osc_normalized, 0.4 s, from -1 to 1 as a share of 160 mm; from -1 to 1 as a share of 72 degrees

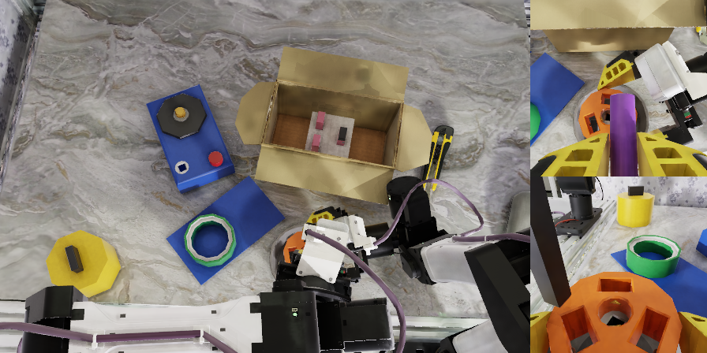R 175 -62 80, -17 97 -19, 98 17 -1, 78. L 140 -60 196, 65 -14 -75, -19 -98 2, 15. Camera -3 -5 935, 35 3 -94, 4 -100 -2

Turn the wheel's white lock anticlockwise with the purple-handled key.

[0.065, 0.146, 0.202, 0.061, -0.100, -0.058, 0.20, 0.059, 0.248, 0.048, 0.013, 0.003, 0.044, 1.00]
